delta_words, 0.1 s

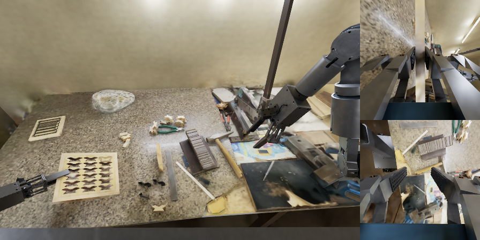R 265 479 387, -19 97 14, -1 -14 99, 59. L -477 658 339, 67 36 65, 37 -92 12, 18. Base. Camera 806, 0 71 71, 100 0 0

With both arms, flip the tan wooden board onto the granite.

R right 0 tipaway 0 open 1 L down 12 tipaway 0 close 18 B500500500
